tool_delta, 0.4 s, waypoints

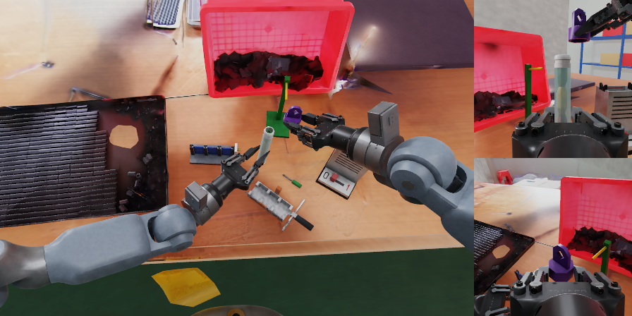R 133 626 393, -57 53 63, 78 13 61, 37. L 75 744 376, 70 9 71, 71 -3 -70, 25. Camera 901, 1 90 43, 100 -1 0

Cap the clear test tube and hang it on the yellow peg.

R492500508500499500463 L500500500500500500475
